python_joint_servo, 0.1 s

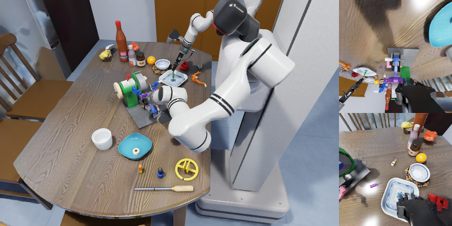R joints 2 72 -115 -115 -142 -68 229, 298 -371 81, 38 -9 -92, -20 -98 2, 19. L joints -37 -86 139 103 145 33 -30, 387 7 145, 47 -60 -65, 76 65 -4, 22. Camera 158 725 807, 11 -70 -71, -99 -15 -1
right.servo_j([0.033, 1.250, -2.001, -2.000, -2.482, -1.185, 4.003])
right.gripper.move(0.019)
left.servo_j([-0.644, -1.499, 2.432, 1.796, 2.523, 0.578, -0.522])
left.gripper.move(0.022)

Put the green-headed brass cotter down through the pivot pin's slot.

right.servo_j([0.029, 1.250, -2.001, -1.998, -2.484, -1.186, 4.004])
right.gripper.move(0.018)
left.gripper.move(0.021)
